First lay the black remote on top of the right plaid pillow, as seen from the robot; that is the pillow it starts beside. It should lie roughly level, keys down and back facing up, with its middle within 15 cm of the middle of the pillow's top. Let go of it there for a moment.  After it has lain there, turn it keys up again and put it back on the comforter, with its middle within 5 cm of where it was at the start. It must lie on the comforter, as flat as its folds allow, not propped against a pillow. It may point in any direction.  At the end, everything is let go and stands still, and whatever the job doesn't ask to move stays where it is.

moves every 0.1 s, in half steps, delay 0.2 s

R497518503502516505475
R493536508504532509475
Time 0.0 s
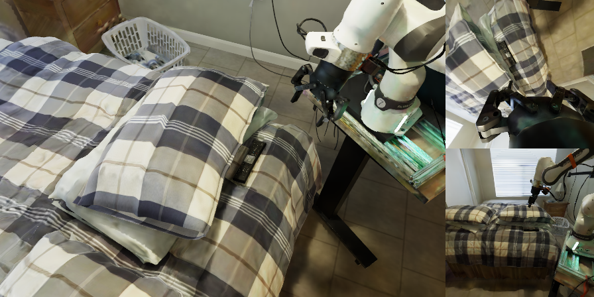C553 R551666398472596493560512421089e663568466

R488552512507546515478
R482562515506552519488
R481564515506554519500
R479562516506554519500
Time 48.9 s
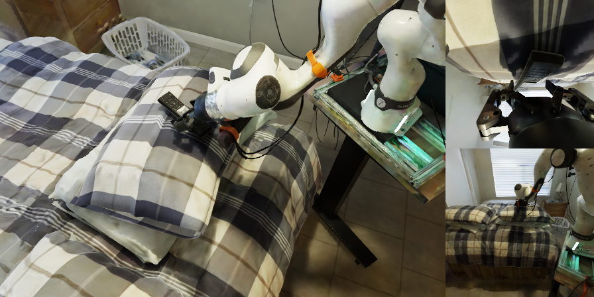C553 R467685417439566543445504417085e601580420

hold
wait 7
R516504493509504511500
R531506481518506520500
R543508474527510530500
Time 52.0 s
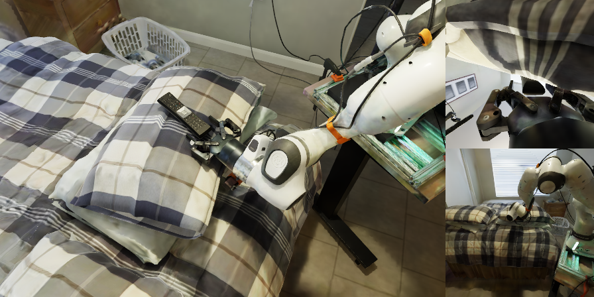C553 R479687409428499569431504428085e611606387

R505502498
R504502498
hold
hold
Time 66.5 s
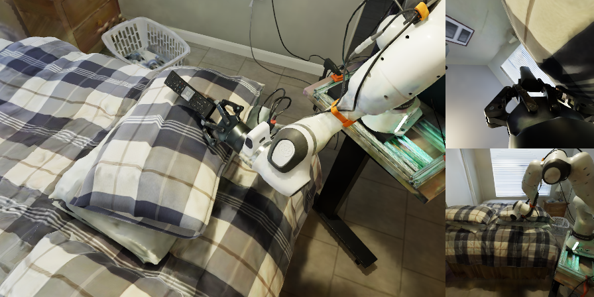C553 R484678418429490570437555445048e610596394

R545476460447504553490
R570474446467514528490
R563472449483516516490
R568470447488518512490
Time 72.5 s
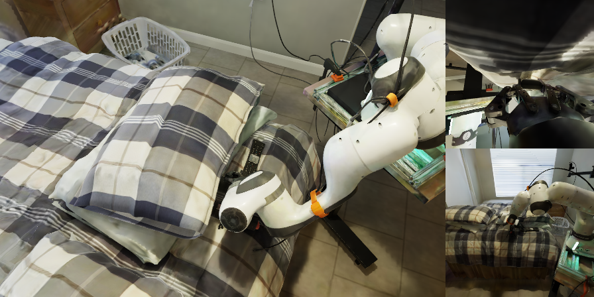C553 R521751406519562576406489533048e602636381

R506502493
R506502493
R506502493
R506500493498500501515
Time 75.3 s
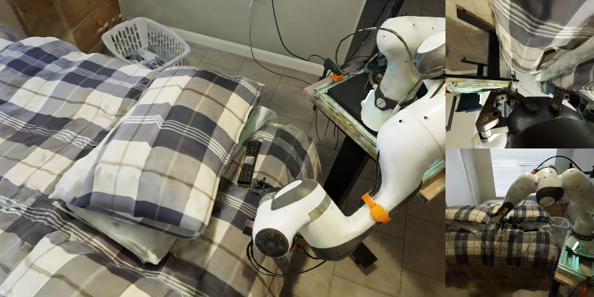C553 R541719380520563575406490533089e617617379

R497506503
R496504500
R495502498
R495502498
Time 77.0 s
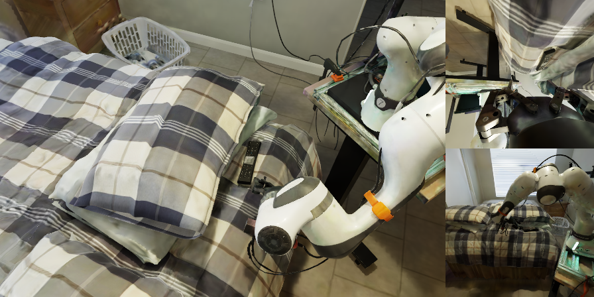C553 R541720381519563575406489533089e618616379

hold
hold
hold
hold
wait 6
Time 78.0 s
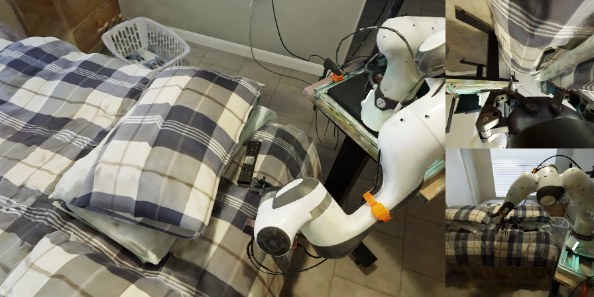C553 R540720381520563575406489533089e618617379

hold
hold
hold
hold
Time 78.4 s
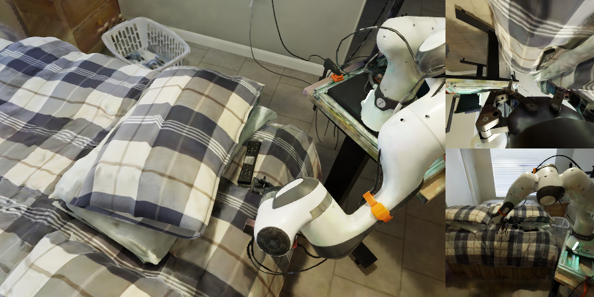C553 R540720381520562576406489533089e618617379

done
